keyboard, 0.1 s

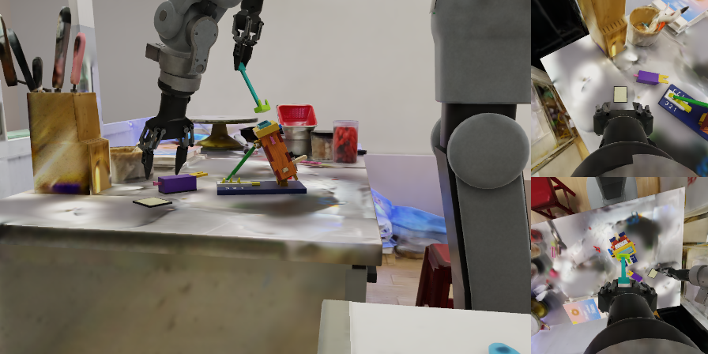R -58 -49 1181, -19 98 6, -37 -2 -93, 34. L -206 167 981, -23 94 26, 71 -2 70, 67. Camera 236, 0 18 98, 100 0 0

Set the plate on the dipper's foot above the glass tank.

R> x34 L> a1 f2
